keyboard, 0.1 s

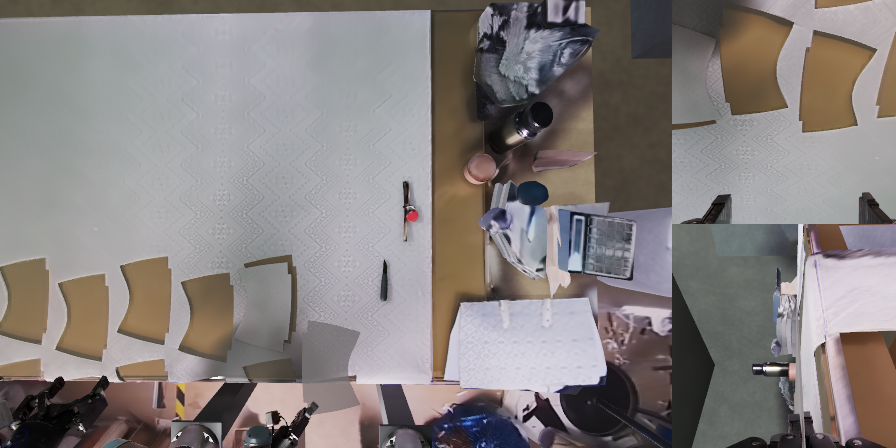R -106 1126 -528, 65 -1 76, 1 100 0, 3. L -538 726 -292, 0 88 48, -100 1 -2, 88. Camera 1150, -3 100 3, 100 3 0

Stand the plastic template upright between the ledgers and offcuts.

R> a3 r5 w1 x3
